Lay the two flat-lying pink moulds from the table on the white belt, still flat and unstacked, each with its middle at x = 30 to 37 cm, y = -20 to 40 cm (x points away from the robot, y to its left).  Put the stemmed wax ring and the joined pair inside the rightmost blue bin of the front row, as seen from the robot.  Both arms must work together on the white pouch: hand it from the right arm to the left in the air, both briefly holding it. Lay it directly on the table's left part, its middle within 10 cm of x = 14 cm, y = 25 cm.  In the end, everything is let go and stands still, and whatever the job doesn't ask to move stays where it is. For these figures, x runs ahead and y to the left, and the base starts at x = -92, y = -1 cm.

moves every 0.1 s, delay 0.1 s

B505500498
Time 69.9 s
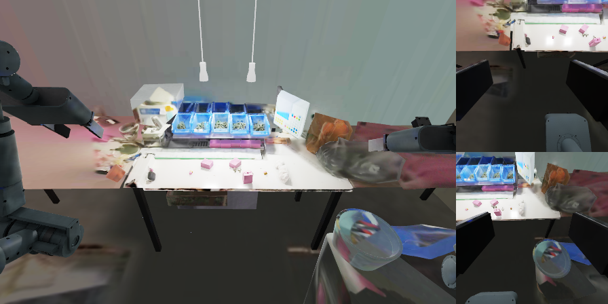C536 R605584366501562578600502497088e622620301 L396583382499582557600501500088e389602316 E500536

L499502500 B510500499
L499502501 B515501500
B518501500
B519501500
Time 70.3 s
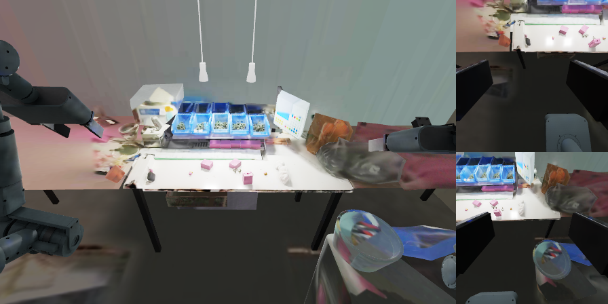C536 R605584367501562578600502497088e622620301 L396583382499582557600501500088e389602317 E500536

B519501501
B519501501
B520501501
B520501500
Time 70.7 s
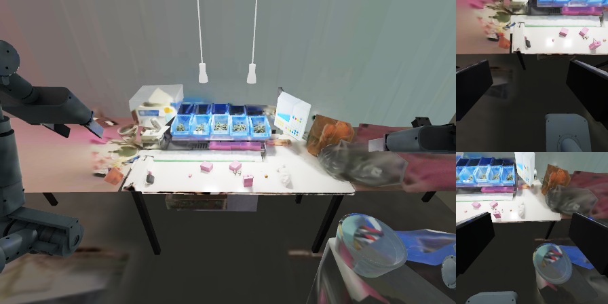C536 R606578368501562578600502498088e623614302 L397576383499582557600501500088e390595317 E500536

B520501500
B520501500
B519501501
B519501501
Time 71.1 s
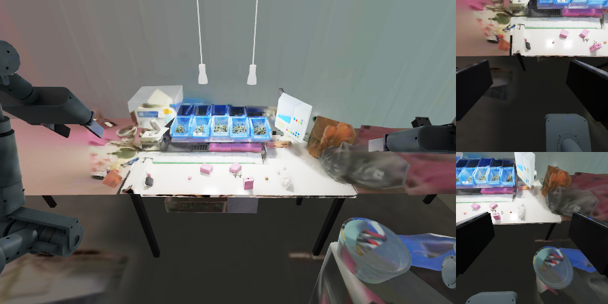C537 R608585369501562578600502498088e625620303 L399583383499582557600501500088e393602318 E500536

B519501501
B519501501
B519501500
B519501500
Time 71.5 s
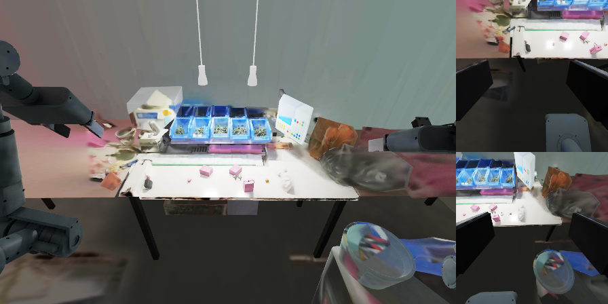C536 R607583371500562578600502498088e625619305 L398581384499582557600501501088e392601319 E500536

B519501500
B520501501
B520502501
B520502500
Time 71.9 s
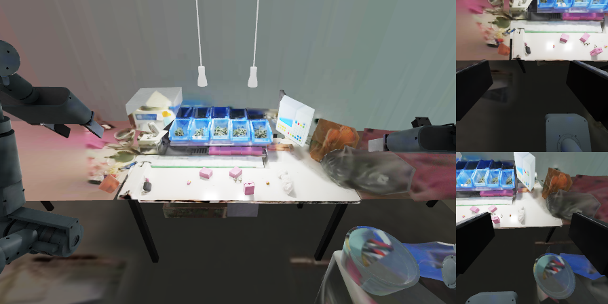C535 R605579368501562578600502497088e622615302 L396578384499582557600501499088e390597318 E500536

B520502500
B519501501
B519501501
B519501501
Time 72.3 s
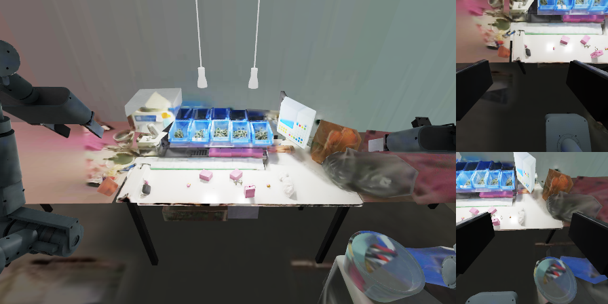C536 R607584369501562578600502497088e624620303 L398583384499582557600501500088e392602319 E500536

B519501501
B519501501
B520501500
B520501500
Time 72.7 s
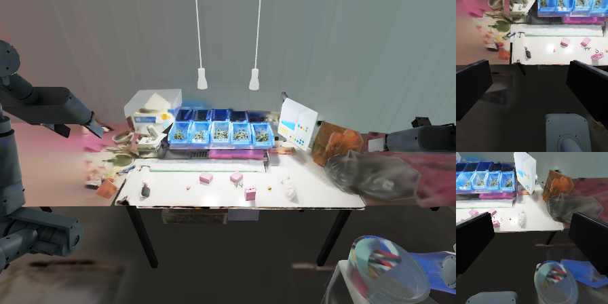C536 R604583370501562578600502497088e621619305 L395582385499582557600501500088e389601320 E500536

B520501501
B520501501
B519501501
B519501501
